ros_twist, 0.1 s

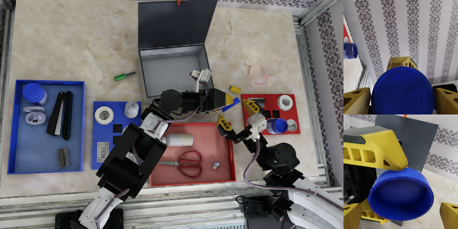R 309 -121 186, 88 46 -11, 48 -86 19, 76. L 329 -100 190, -7 -99 15, -8 15 99, 60. Camera 153 202 860, 20 -19 -96, -5 -98 19

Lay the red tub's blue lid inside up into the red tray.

right_twist: {linear: {x: -0.002, y: -0.004, z: 0.000}, angular: {x: 0.00, y: 0.00, z: 0.00}}
right_gripper: {position: 0.077}
left_twist: {linear: {x: 0.000, y: 0.000, z: 0.000}, angular: {x: 0.00, y: 0.00, z: 0.00}}
left_gripper: {position: 0.019}
